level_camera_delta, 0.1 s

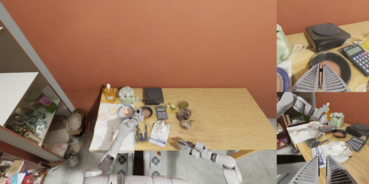R 325 1065 349, -71 47 52, 59 0 81, 19. L 44 1155 701, 33 57 75, 92 0 -40, 7. Camera 1241, 0 77 64, 100 0 0

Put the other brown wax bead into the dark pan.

R500500500500500500501 L539520518494501503497
